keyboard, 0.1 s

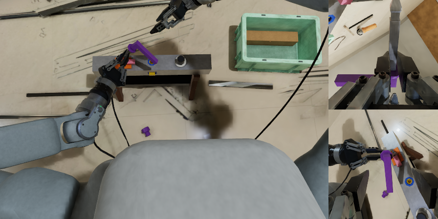R -24 692 357, -68 71 -16, 27 45 85, 60. L -123 805 321, 39 27 88, -68 -56 47, 10. Camera 1196, 0 99 16, 100 0 0

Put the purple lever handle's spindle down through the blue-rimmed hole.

R> x1 L> d4 r6 w4 e1 l1 x10
